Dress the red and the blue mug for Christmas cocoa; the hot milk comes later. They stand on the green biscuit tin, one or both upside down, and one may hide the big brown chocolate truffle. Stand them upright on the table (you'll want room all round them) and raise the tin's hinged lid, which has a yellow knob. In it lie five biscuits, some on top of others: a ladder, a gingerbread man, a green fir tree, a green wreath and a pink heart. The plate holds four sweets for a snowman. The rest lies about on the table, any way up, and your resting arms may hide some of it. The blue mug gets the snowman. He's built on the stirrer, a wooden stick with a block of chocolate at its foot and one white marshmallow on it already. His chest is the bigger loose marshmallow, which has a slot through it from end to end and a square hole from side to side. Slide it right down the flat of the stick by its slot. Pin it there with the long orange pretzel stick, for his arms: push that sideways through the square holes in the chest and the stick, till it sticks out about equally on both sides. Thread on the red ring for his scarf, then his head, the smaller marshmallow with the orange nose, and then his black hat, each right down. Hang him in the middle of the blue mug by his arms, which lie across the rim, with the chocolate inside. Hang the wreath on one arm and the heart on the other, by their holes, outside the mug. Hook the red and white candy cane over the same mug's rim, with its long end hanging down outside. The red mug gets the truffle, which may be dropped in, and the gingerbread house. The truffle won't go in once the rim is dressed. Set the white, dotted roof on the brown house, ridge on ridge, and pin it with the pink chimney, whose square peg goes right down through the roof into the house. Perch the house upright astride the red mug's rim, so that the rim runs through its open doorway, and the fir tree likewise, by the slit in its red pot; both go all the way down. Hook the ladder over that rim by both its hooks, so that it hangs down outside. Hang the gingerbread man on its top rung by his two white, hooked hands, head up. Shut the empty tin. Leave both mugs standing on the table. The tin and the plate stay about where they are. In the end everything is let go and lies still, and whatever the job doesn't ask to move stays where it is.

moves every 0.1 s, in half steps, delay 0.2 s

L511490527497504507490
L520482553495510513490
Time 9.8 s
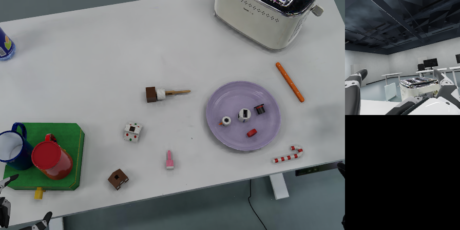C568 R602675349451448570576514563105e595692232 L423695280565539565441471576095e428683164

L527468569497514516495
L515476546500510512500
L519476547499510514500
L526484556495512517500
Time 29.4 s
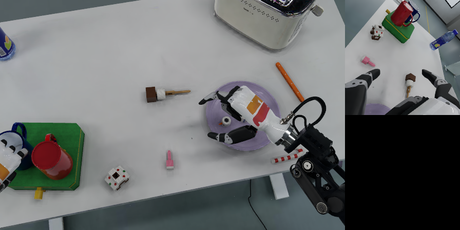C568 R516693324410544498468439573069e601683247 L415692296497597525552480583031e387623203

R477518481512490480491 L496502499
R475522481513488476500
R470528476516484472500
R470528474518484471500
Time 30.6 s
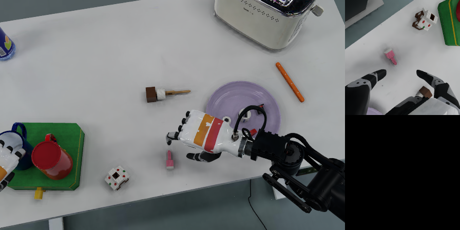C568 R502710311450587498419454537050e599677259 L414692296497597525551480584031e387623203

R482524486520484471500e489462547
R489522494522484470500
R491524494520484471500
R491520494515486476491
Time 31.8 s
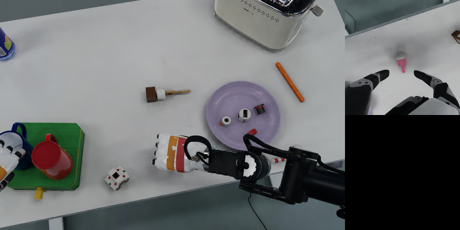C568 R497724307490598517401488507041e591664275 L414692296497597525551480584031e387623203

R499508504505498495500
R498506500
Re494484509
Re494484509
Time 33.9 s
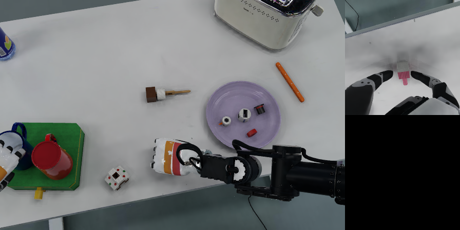C568 R497734309495597522400494505029e584658281 L414692296497597525551480584031e387623203

R496506497500498500493e486480511
R498502500500498500478
R496502499500500500481
R496502497500500500488
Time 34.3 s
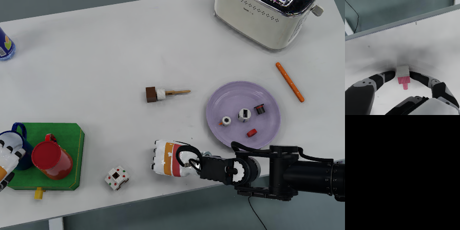C568 R497736309496598522400494505020e583657282 L414692296497597525551480584031e387623203

R497502495500498500488
R499502496500498500488
R499502496
R498502498
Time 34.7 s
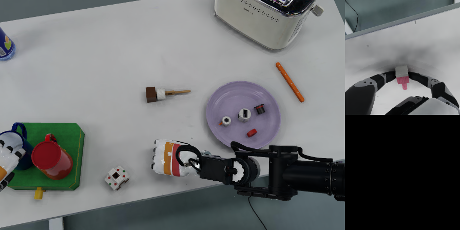C568 R497736309495597522400494505017e582657282 L414692296497597525551480584031e387623203

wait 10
R498476498
R498452498
R490438500489506506490
R484442501478512510490
R478458500473514513490
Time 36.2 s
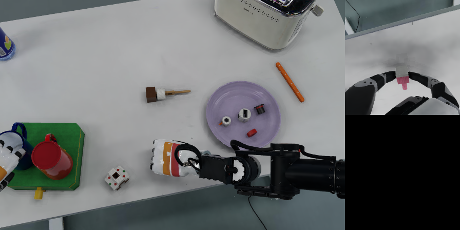C568 R496731308495598519400494505017e583654283 L414692296497597525551480584031e387623203

R476472499471514513490
R476482499469516512490
R474484497467516514490
R474484497467516514490
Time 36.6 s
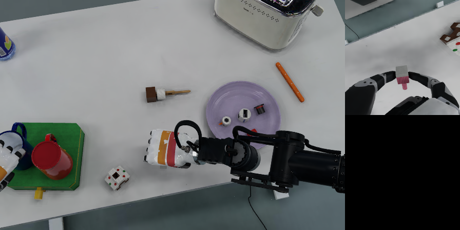C568 R492723306488599500402488516017e583653283 L414692296497597525551480584031e387623203

R474486497469516512490
R474486495469516512490
R474484495467514512490
R474484495467514512490
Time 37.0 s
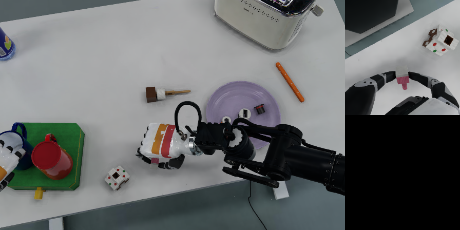C568 R486721305478595478406485530017e581656283 L414692296497597525551480584031e387623203

R474484495469516514490
R474486495467516514490
R474486495467516512490
R474486495467516512490
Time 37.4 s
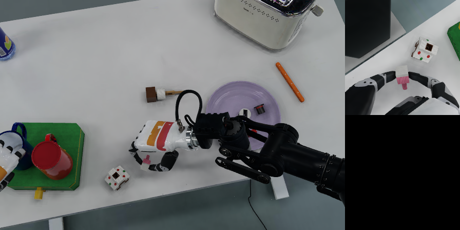C568 R481717303466585459411486543017e579659282 L414692296497597525551480584031e387623203

R474486495467516512490
R476486495467516512490
R474486495469516512490
R476488495467516512490
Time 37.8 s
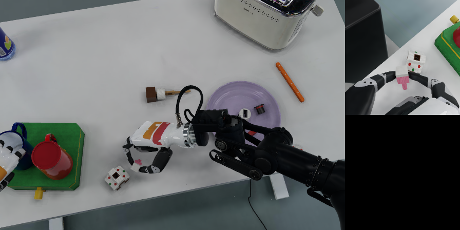C568 R476714302454570444417490556017e576664281 L414692296497597525551480584031e387623203

R475488493467514514490
R476488495467516512490
R475486493467516512490
R486492497480510506490
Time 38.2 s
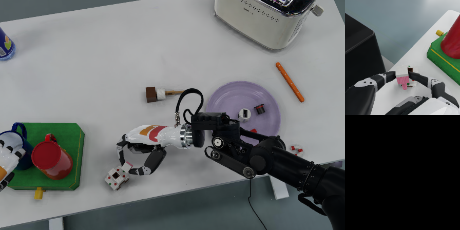C568 R471712300442550436425497566017e573668279 L414692296497597525551480584031e387623203

R488494498482508507490
R486492499480510508490
R485494495480510506490
R492496498489506504490
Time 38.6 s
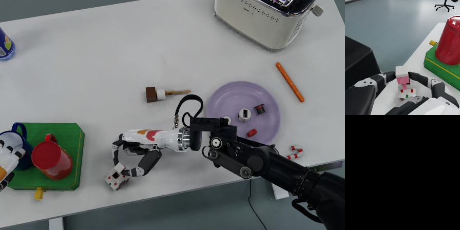C568 R467709299435536433430504571017e572671277 L414692296497597525551480584031e387623203

R494502499491504504490
R494508501491504504490
R492512498489506504490
R492510498489506504490
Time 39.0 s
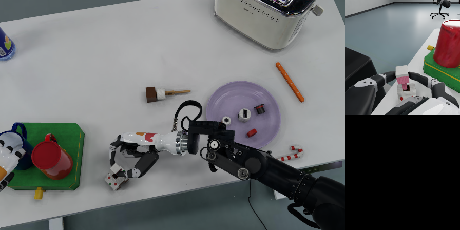C568 R465710299431528433432508573017e571674276 L414692296497597525551480584032e387623203

R494506501491504502490
hold
hold
hold
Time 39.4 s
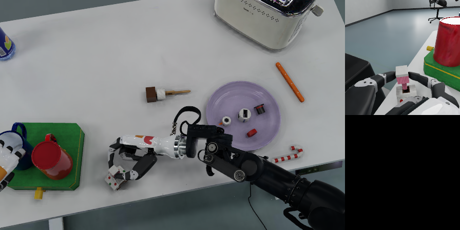C568 R464711298429522433434512574017e569676274 L414692296497597525551480584032e387623203

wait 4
R500506498
R498510498500498498490
R498516498
R498518498
